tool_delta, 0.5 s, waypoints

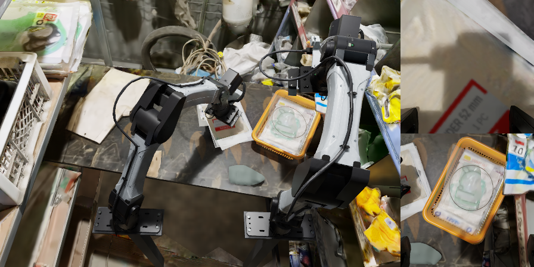R 289 571 526, 4 88 46, 100 -2 -5, 98. L 83 854 646, 21 94 28, 81 -1 -58, 75. Camera 883, -1 83 56, 100 1 0

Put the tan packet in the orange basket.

R500500500500500500500 L440489485501498499499
